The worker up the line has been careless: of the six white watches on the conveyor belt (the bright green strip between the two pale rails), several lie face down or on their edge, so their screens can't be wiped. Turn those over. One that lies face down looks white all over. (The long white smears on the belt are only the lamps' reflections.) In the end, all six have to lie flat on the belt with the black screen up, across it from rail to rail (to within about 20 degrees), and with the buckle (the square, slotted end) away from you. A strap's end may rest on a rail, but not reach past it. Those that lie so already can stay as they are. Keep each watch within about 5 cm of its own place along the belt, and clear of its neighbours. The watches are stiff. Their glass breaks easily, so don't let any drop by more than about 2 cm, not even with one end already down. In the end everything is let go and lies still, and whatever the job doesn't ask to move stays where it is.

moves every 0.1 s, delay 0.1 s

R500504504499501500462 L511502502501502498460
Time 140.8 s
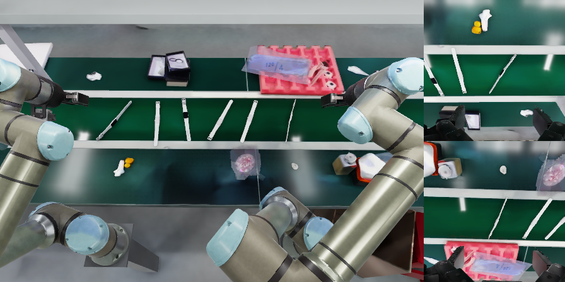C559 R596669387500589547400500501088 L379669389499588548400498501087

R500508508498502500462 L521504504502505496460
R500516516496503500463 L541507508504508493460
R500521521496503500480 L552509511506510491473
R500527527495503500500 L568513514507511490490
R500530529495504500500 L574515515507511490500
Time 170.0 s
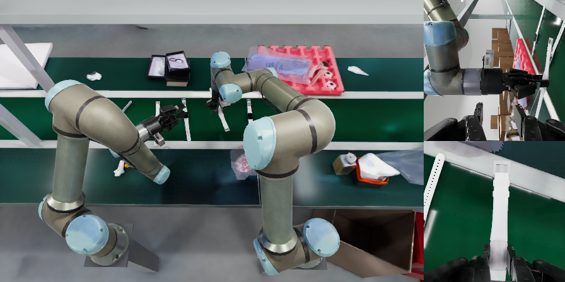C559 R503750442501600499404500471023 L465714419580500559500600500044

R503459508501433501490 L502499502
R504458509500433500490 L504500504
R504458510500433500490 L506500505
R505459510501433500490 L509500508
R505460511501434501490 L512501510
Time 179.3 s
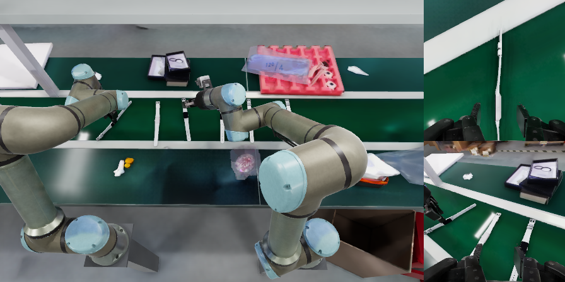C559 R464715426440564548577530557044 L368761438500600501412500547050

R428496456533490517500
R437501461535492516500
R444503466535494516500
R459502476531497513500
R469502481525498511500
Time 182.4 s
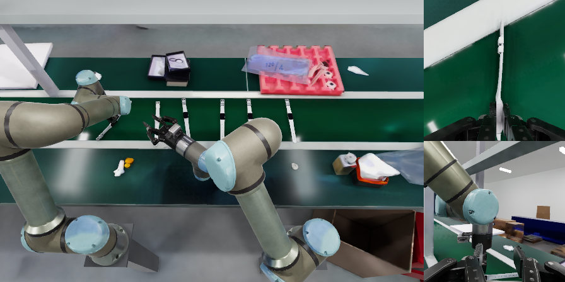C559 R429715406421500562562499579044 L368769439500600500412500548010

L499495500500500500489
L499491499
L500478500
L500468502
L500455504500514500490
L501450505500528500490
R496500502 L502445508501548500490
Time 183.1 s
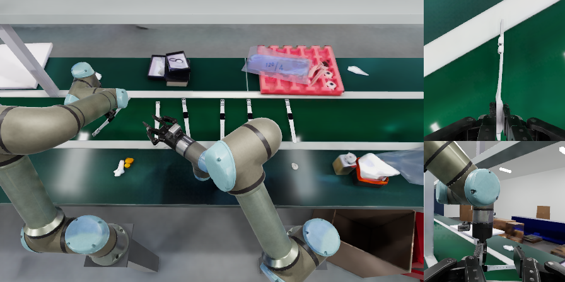C559 R429715406421500562562499579044 L368760438500600500414500550010

R493500505 L503446509501558500490
R486500511 L503446511501565500490
R481503514 L504447512500565500490
R470503522 L505448516500565500490
R463504527 L505449518500565500490
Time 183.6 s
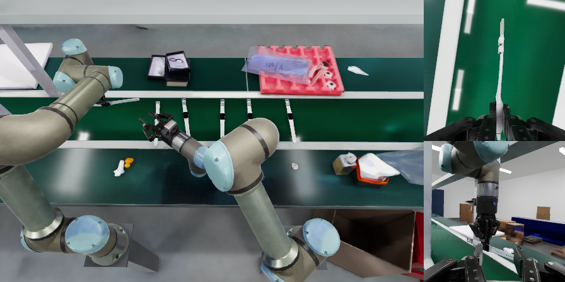C559 R424714410421500562562499579044 L369734443500600500495501600010

R457503532 L505456518501555500490
R457504532 L505463516501545500490
R465503526 L504476512500524500490
R473504520 L503483509500511500490
R475504517 L501493504
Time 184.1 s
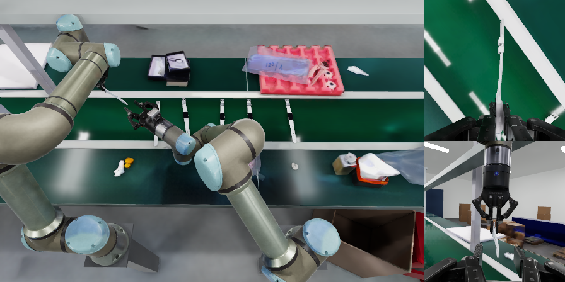C559 R407714424421500562562499579044 L371717450500600500561500579010

R472504520 L501497502
R476504516499500500460
R483504512499500500460
R492504505499500500460
R496504502500500500473
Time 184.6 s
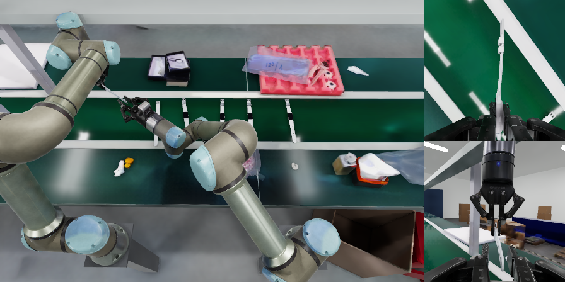C559 R398714431421500562562500579027 L372715451500600500562500579010

R499504499500500500490
R499504499
R499504499
R499504499
R499503499
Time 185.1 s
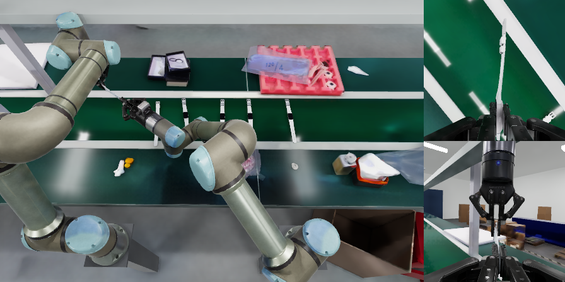C559 R397714432421500562562500579003 L372715451500600500562500579010

hold
hold
hold
hold
R500500500490500507497 L500500500500500500540
R500500499479500515497 L500500500500500500540
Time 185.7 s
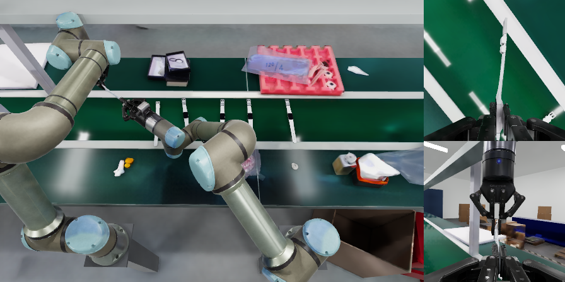C559 R397715432421500562562501579004 L372715451500600500562500579010

R500500500465500526497 L500499500500500500540
R501499500458500532497 L501499499500500500540
R501498500454500535497 L501499499500500500530
R501499501453500535497 L502499498500500500517
R501500501453500535497 L502498498
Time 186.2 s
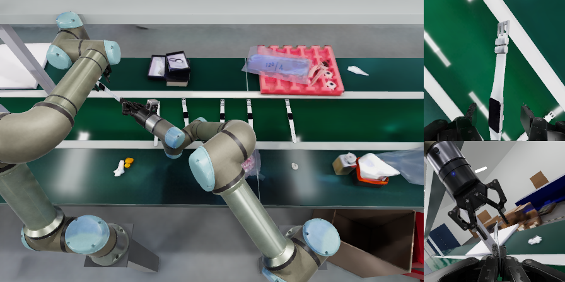C559 R397715431421500562546567558003 L372715451500600500562500579062

R501500501453500536497 L502498498
R501499501460500530497 L501499498499500500482
R501500501467500525497 L500499498499500500482
R501499501482500513497 L500499499500500500482
R501498501493501506497
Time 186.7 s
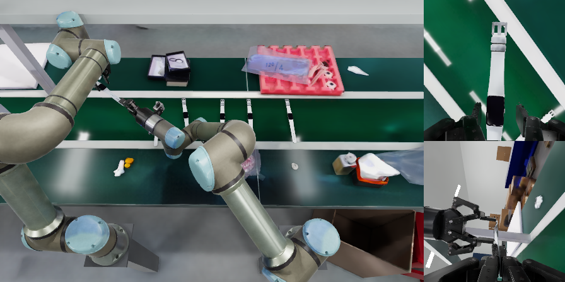C559 R397715431421500561503600503003 L372715451500600500562500579047

R501499502
R501498501
hold
hold
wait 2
R501499501 L499501499500502500460
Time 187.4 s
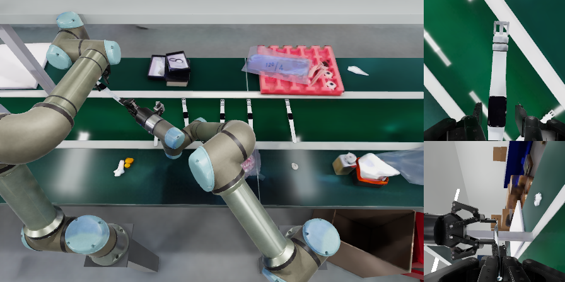C559 R397715432421500562500600500003 L372715450500600500562500579046

R501499501 L498502498500504500460
L498502498500503500460
L499502499500501500471
R506499497500500500540 L499502499500500500477
R511499493500500500540 L499502499500500500477
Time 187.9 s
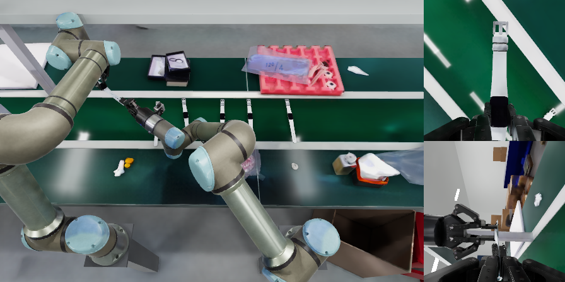C559 R397715432422500562500600500003 L372715450500600500564500577023

R525499486500500500540 L498506500500500500477
R534500481500500500527 L499510500
R552500477500500500514 L499530500500514500490
R561500476 L499547500499527501490
R570500479 L499568499499547501490
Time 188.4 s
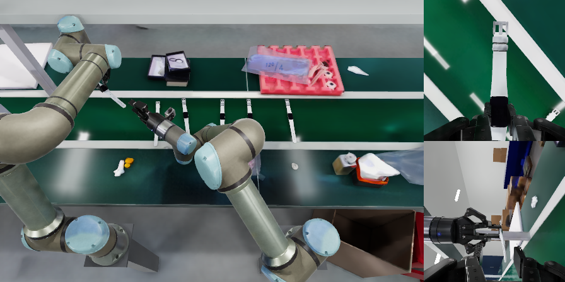C559 R412715424422500562500600500044 L372721450500600500571499570023

R571500481 L500576500499556500490
R572500485 L500582499500554500490
R572500487 L500582500500544500490
R572500490 L500569499500523500490
R573500492 L500557499499510500490
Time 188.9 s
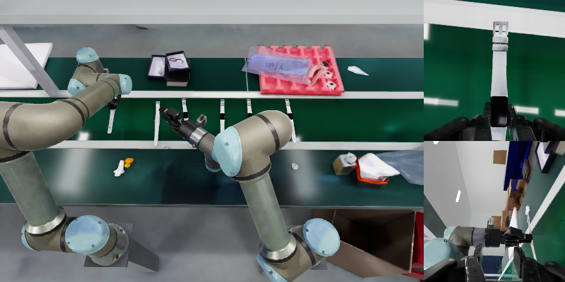C559 R442714416422500562500600500044 L372751450500600501600500508023

R565500494 L500537499
R557500495 L500529498
R541501497 L500517499
R532501498 L500513498
R515501499 L500507499
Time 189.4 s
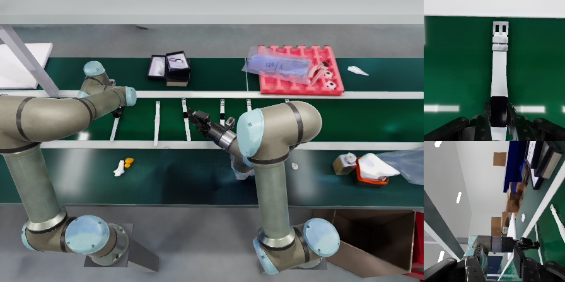C559 R471714413422500562500600500044 L372769450500600500600500499023

R506500500 L500506499
L500504499499500500527
L500503499500500500527
L500502499500500500527
L500503499500500500519
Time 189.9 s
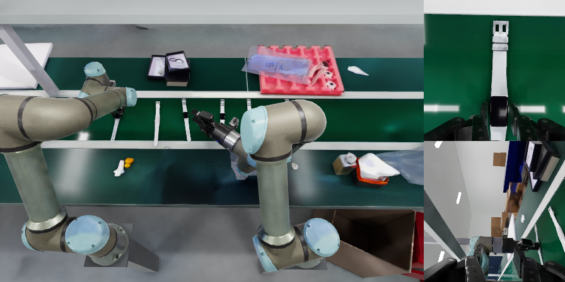C559 R474714412422500562500600500044 L372770450500600500600500499037

L500501500499500500506
hold
hold
hold
hold
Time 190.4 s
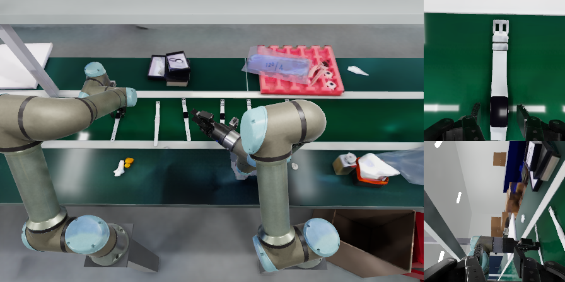C559 R474714412422500562500600500044 L372770450500600500600500499050

L501492499
L503483499
L515468499
L527459499501499500500
L547460498501498500500
L559466497
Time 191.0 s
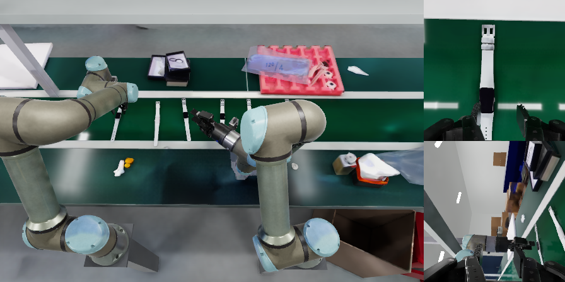C559 R474714412422500562500600500044 L376762449500600499600500500050

L569479496500498500500
L571487495500497500500
L572501494500497500500
L571508494501497500500
L558520495
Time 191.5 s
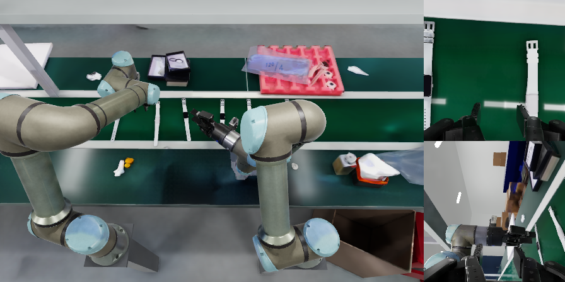C559 R474714412422500562500600500044 L409754446500600499600500504050

L545527496500498500500
L524528498
L513523499500498500500
L503513500
L502505500
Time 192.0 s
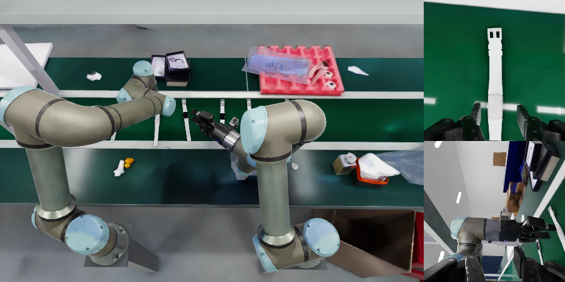C559 R474714412422500562500600500044 L424764445500600500600500507050

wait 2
L497505499
L495511498
L495514498
L497514498
L498510499
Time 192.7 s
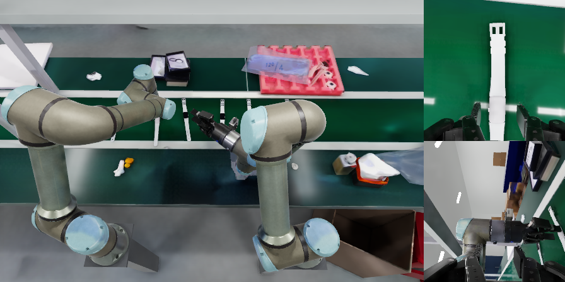C559 R474714412422500562500600500044 L424768444500600500600500507050

L499508499
L499504500
L499503500
L499501500499499500460
L499501500499499500460
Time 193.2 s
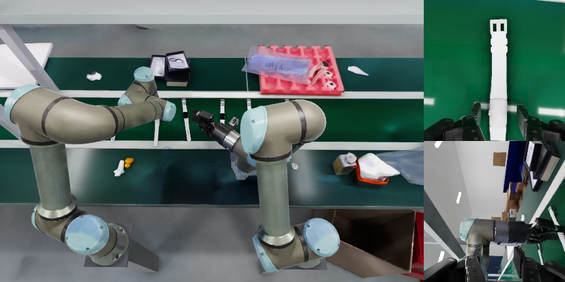C559 R474714412422500562500600500044 L423771444500600500600500507050

L500500500500499500460
L500500500500500500467
L500500500500500500477
L500500500500500500477
L500500500500500500477
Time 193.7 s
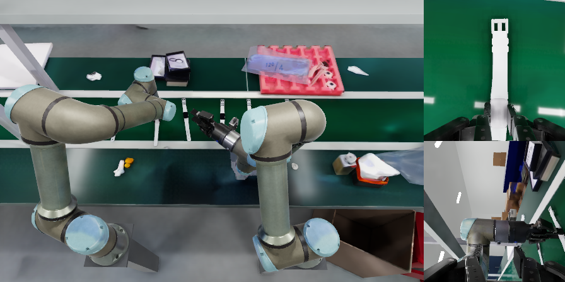C559 R474714412422500562500600500044 L423771444500600500600500508023

hold
L500493499
L500486499
R498500501 L500466501
R496500503 L501452503
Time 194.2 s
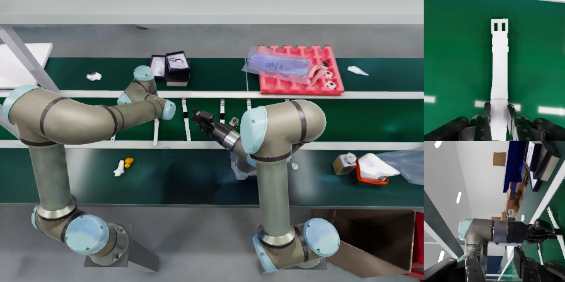C559 R474714413422500562500600500044 L423768444500600499600500508023

R491500507 L502433505501487500490
R488500510 L502426506501474500490
R480500515 L502419509501456500490
R476500518 L502420511501448499490
R472500521 L503430512501450499490
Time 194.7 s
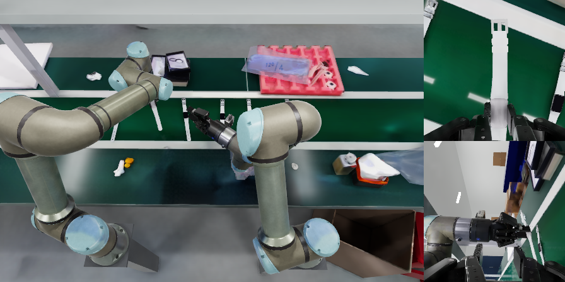C559 R468714417422500562500600500044 L424738446500600499590501543023

R472500521 L503440512500458500490
R477500517 L502459509500477500490
R482500513 L501469508500490500490
R481501515 L500487503
R475500519 L501492502
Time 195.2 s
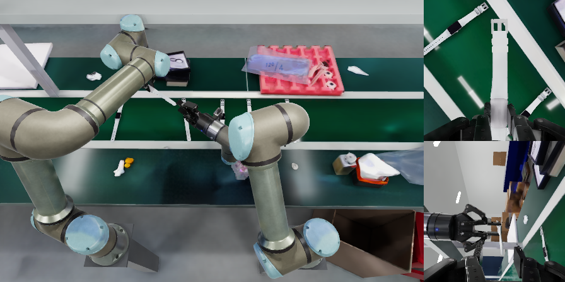C559 R458714424422500562500600500044 L425717450500600499561500579023

R477500517500500500460
R483500513500500500460
R492501506500500500460
R497500503500500500474
R501500500500500500490
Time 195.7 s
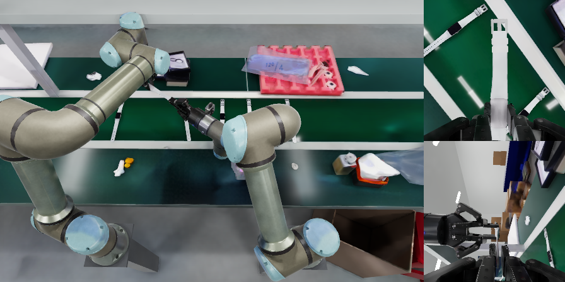C559 R450715431422500562500600500007 L425716451500600499561500579023

hold
hold
R500500500488500509500 L500500500500500500540
R500500500476500518497 L500500500500500500540
R500500500459500531497 L500499500500500500540
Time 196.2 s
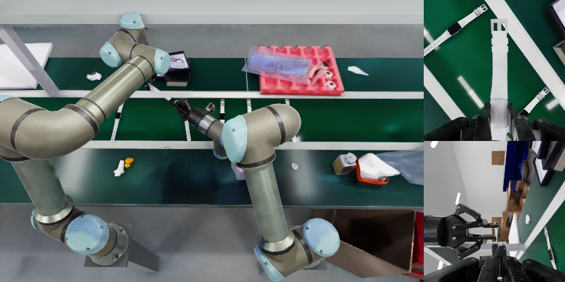C559 R450715431422500562494600492004 L425716451500600500561500579028

R500500500452500537497 L501499499500500500532
R500500499446500541497 L501498499500500500518
R500500499446500541497 L502498499500500500505
R500500500445500541497 L501498499
R500498500446500541497 L502497499
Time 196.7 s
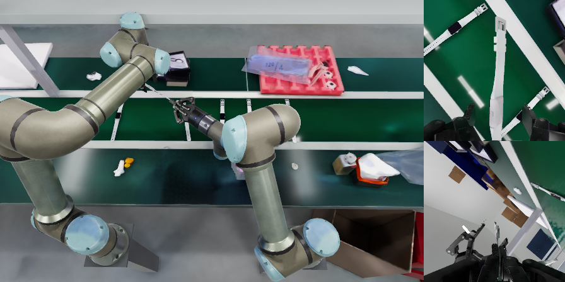C559 R450715431422500562445547431004 L425715450500600499561500579064

R500498500446500541497 L501497500
R500498499446500541497 L500498500
R500499499446500541497
R500499499446500541497
R500499500446500541497
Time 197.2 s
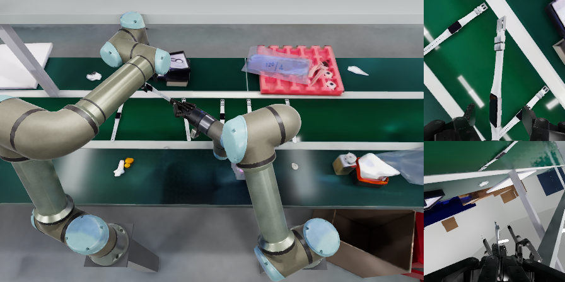C559 R450715431422500562449443435003 L426715450500600499561500579064

R500499500445500541497
R500498500454500535497 L500500500500500500482
R500498500462500529497 L500500500500500500482
R500498500480500516497 L500500500500500500483
R500498500491500507497
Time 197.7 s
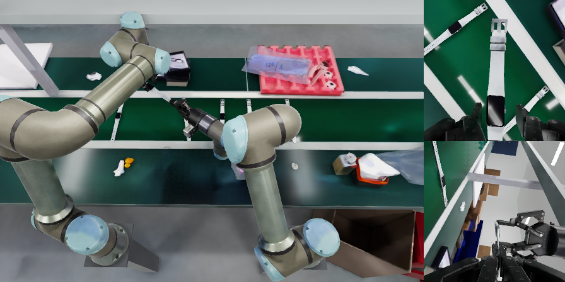C559 R450715431421501562496400496003 L426715450500600499561500579046

hold
hold
hold
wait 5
L499499498500501500494
L497499496500501500494
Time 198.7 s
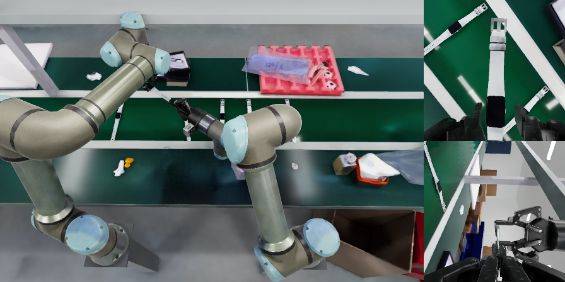C559 R450715431421500562500400500003 L426715450500600499561500579046

L498499497500501500460
L499500499500500500460
L500500500501500500461
L500500500500500500476
R505500496500500500540 L500500500500500500476
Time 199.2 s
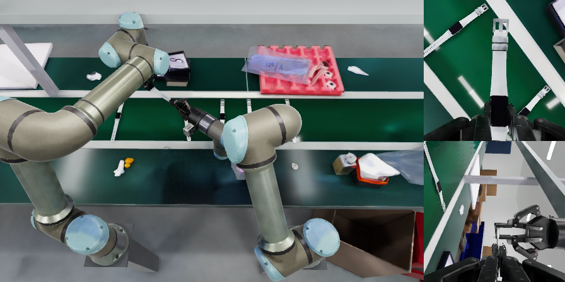C559 R450715431421500562500400500003 L425714449500600500562500578023

R510500492500500500540 L500501500500500500476
R521501484500500500540 L499507501
R527500479500500500527 L500511500
R535500474500500500514 L500528500500514500490
R537499472 L500546500499528500490
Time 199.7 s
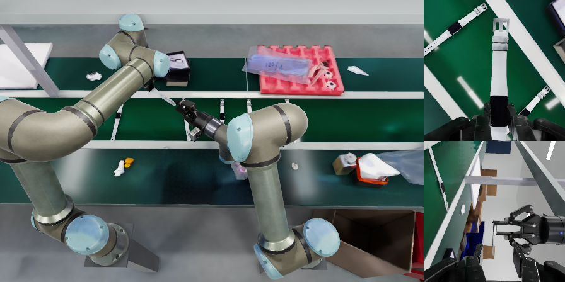C559 R458715425422500562500400500043 L425717449500600500563499577023

R536500472 L500567500499548500490
R533500474 L500575500500558500490
R525500480 L500582499500555500490
R520500485 L500582500500546500490
R510500492 L501569500500524500490
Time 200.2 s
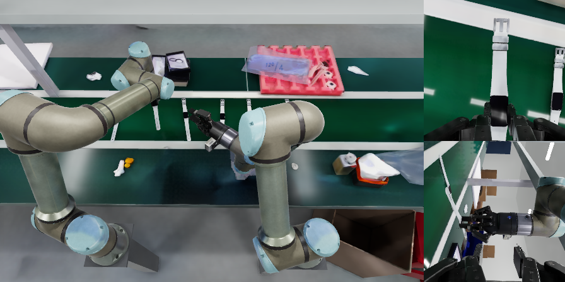C559 R472715414422500562500400500044 L425747449500600500599500515023

R504500497 L500556499500510500490
L500536499
L501527499
L501515500
L501512499
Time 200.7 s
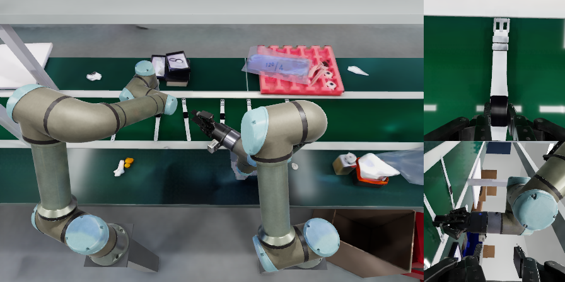C559 R474715413422500562500400500044 L425768449500600500600500500023

L500507499
L500505499
L500503500499500500526
L500502500499500500526
L500501500500500500526
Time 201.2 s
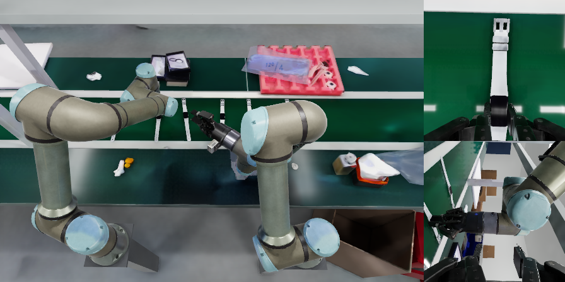C559 R474714412422500562500400500044 L425770449500600500600500500027

L501501500500500500519
L501501499500500500506
L501499500
hold
hold
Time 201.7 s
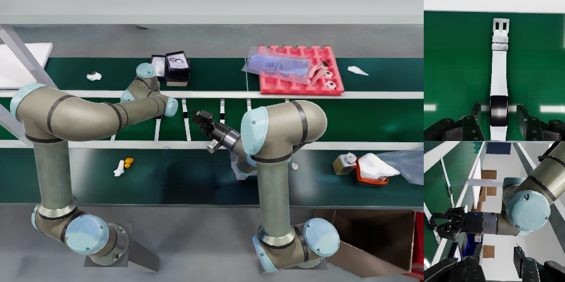C559 R474714412422500562500400500044 L425770449500600500600500500049

hold
L500492500
L500484500
L500464499
L500450498
L500441494
L501442491
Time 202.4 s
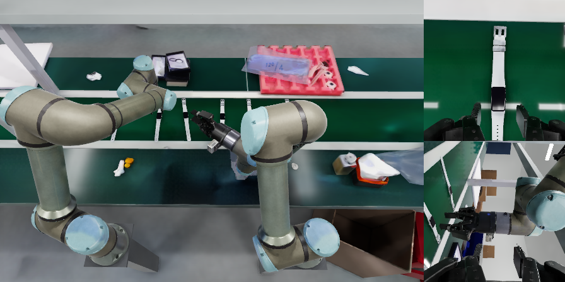C559 R474714412422500562500400500044 L425757448500600499600500500049

L501454489
L501465489
L500483493
L500493496
hold
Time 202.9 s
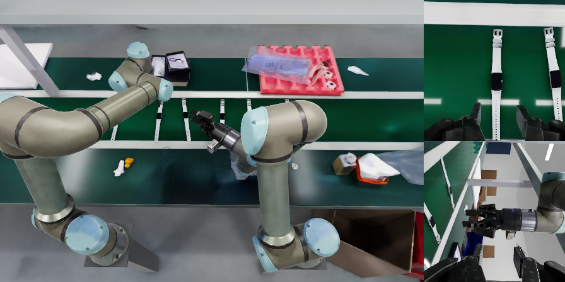C559 R474714412422500562500400500044 L425741444500600500600500500049

hold
hold
hold
hold
hold
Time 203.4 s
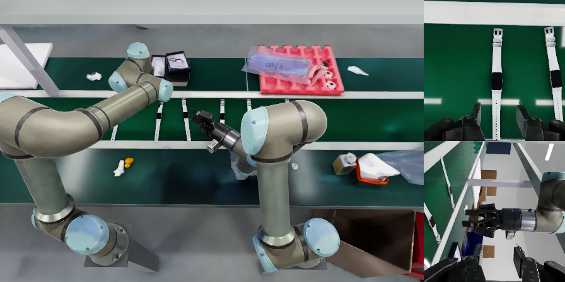C559 R474714412422500562500400500044 L425741444500600500600500500049

hold
hold
hold
hold
hold
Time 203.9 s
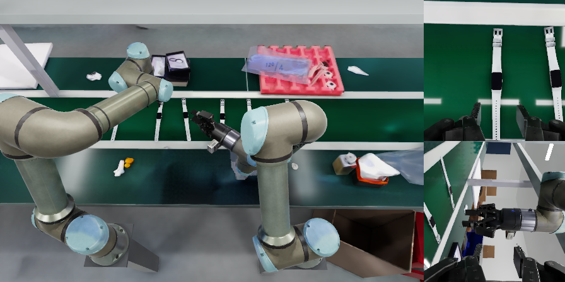C559 R474714412422500562500400500044 L425741444500600500600500500049

hold
hold
hold
